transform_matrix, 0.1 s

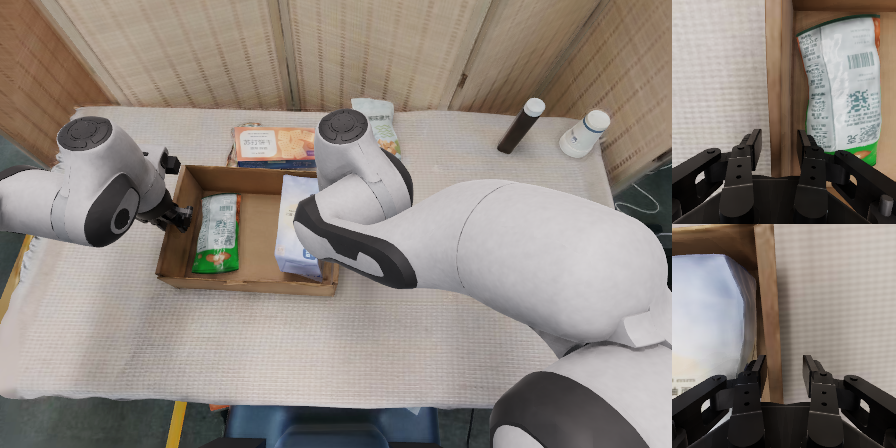R 559 -26 91, 0 -2 -100, -8 -100 2, 33. L 535 339 91, -1 2 -100, -6 -100 -2, 33. Camera 232 -15 858, 38 0 -93, 2 -100 1
right matrix: 0.997 -0.077 -0.002 0.559 -0.077 -0.997 -0.020 -0.026 0.000 0.020 -1.000 0.091; gripper: 0.033
left matrix: 0.998 -0.058 -0.010 0.535 -0.058 -0.998 0.022 0.339 -0.011 -0.022 -1.000 0.091; gripper: 0.033

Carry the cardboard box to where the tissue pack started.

right matrix: 0.999 -0.044 -0.005 0.554 -0.044 -0.999 -0.003 -0.021 -0.005 0.003 -1.000 0.102; gripper: 0.034
left matrix: 0.999 -0.046 -0.001 0.539 -0.046 -0.999 0.004 0.337 -0.001 -0.003 -1.000 0.100; gripper: 0.034
